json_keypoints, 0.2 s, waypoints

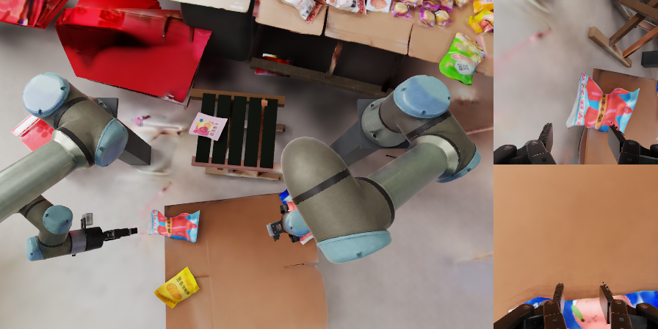R -305 -185 212, 0 0 -100, 95 32 0, 42. L -339 402 227, 14 -70 -70, 13 -69 71, 64. Camera -304 -23 1426, 18 -1 -98, 0 -100 1
{"right": {"points": [-305.0, -184.9, 332.3, -334.6, -194.5, 212.3, -275.5, -174.8, 212.3]}, "left": {"points": [-356.7, 485.1, 311.2, -333.7, 372.7, 256.6, -345.0, 430.4, 197.1]}}

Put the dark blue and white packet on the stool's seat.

{"right": {"points": [-305.4, -184.9, 318.0, -334.8, -194.5, 198.0, -276.0, -174.9, 198.0]}, "left": {"points": [-356.7, 485.0, 311.1, -333.7, 372.3, 256.8, -345.0, 430.5, 196.8]}}
